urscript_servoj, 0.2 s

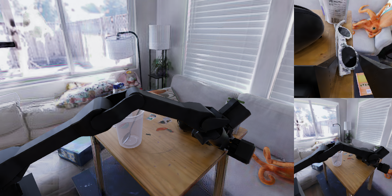R joints -33 154 131 -26 -23 -23, 586 -302 14, 72 -1 -69, -2 -100 -1, 40. Camera 60 -449 402, 64 66 -39, 71 -70 -1
servoj([-0.5770, 2.6888, 2.2913, -0.4540, -0.3994, -0.4031])
rq_move(137)

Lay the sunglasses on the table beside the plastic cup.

servoj([-0.5898, 2.6818, 2.3090, -0.4774, -0.4070, -0.4154])
rq_move(153)
